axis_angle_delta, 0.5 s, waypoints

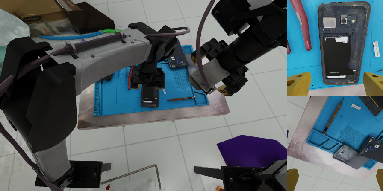R 287 -123 190, 16 11 -98, 74 65 19, 93. L 309 55 65, 3 -3 -100, 1 -100 3, 61. Camera 51 62 566, 40 1 -92, 3 -100 0

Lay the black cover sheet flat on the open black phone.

right position: 0.0 0.0 0.0; gripper: 9.4
left position: -0.5 6.2 9.6; rotation: -0.40 -0.90 -0.19 6.9; gripper: 8.1
